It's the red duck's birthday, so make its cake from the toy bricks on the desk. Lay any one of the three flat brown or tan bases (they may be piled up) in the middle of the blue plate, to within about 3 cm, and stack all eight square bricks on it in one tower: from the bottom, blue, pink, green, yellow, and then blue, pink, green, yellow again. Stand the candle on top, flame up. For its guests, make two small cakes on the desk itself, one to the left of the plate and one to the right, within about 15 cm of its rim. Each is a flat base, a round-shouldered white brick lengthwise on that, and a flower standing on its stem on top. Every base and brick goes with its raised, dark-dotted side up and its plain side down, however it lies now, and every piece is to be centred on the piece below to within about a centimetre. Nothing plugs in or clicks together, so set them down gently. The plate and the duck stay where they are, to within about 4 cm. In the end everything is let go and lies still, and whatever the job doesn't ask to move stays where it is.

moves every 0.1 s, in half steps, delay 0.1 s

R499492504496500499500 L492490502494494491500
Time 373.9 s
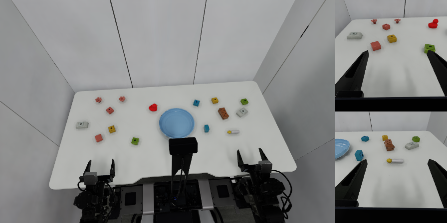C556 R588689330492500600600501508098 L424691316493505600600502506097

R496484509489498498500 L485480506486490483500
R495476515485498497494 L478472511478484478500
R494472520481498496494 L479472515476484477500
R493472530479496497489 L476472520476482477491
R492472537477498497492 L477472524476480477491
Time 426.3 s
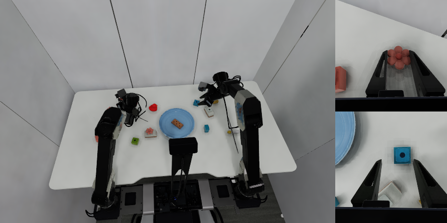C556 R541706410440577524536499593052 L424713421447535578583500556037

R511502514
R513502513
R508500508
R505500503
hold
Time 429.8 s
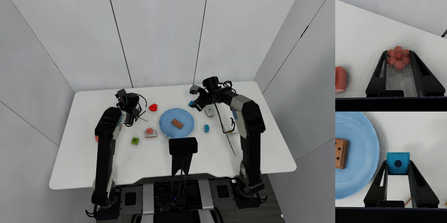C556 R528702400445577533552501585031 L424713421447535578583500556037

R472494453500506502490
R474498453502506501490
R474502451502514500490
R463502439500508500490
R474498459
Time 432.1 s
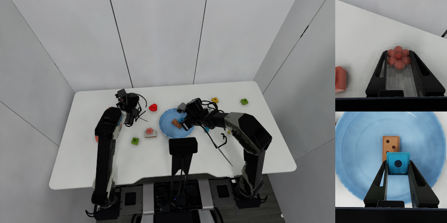C556 R514707377451577541564500577031 L424713421447535578583500556037

R468518505
R474526504
R486524503
R494520499
R500512500
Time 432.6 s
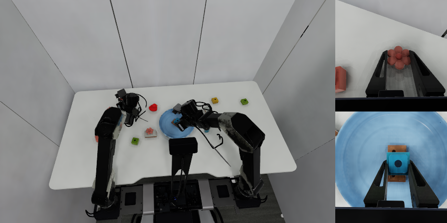C556 R509710378450576541564500577031 L424713421447535578583500556037

R502508500
R500504500498502500516
R500504500498502500516
R500502500500500498511
hold
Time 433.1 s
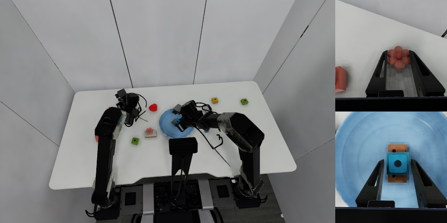C556 R509712377450576541565501576045 L424713421447535578583500556037

hold
hold
hold
R505486497
R510472491
R519450493500504502500
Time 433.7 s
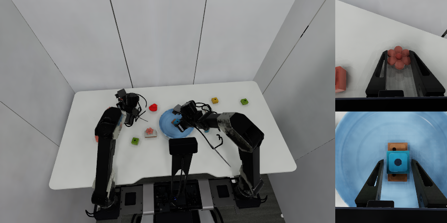C556 R509712377451578540565501576045 L424713421447535578583500556037

R526434498502510501500
R541438515502516501500
R553450531500520502500
R553466533498518500500
R554476536500518500505
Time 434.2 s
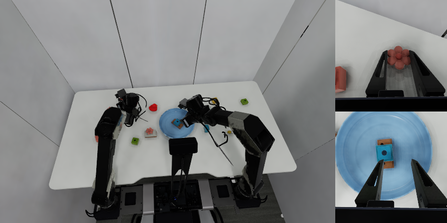C556 R518701379456578544572501570045 L424713421447535578583500556037

R561482541500518500505
R564484542498518500500
R564488544498518500500
R562490545500518498500
R562496543500518498500
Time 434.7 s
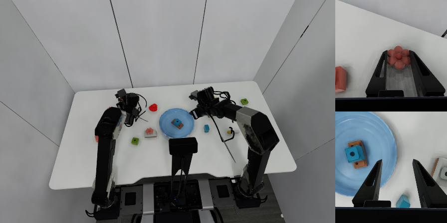C556 R532697388464579549581502558050 L424713421447535578583500556037

R560500543498518499505
R564506544498518499505
R562506545498516499500
R562508543498516499500
R562508545498516499500
